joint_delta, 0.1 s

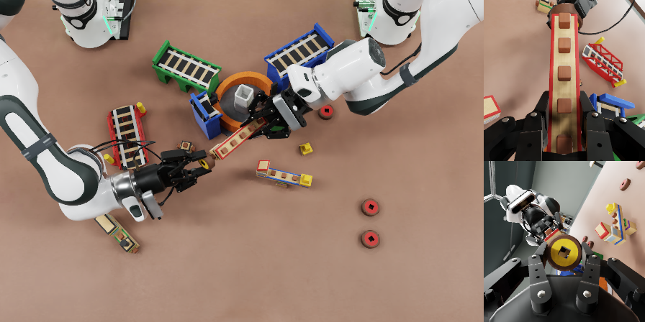R joints -13 58 38 -87 62 106 -65, 566 -85 214, -33 94 1, 37 14 -92, 52. L joints 23 42 -63 -131 22 190 -6, 478 29 221, 22 -77 -61, -67 -57 48, 32. Camera 859 22 1059, -33 -1 -94, 0 100 -1

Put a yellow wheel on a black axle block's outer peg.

R491525516509519495463460 L500499500500500501500468
